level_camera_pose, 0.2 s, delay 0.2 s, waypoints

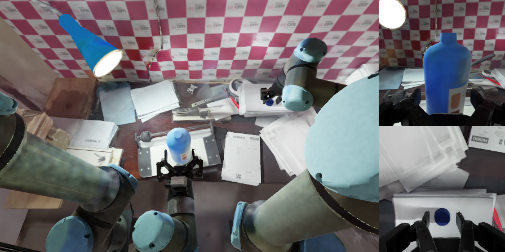R 335 681 446, 2 99 12, -100 2 0, 52. L -51 613 201, -6 26 96, 100 0 6, 88. Camera 748, -3 90 44, 100 3 0
R584670361502599512400502500052 L487653300494526596600500506088

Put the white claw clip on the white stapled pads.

R584666361503599512400503501052 L487652297493526596600500507088
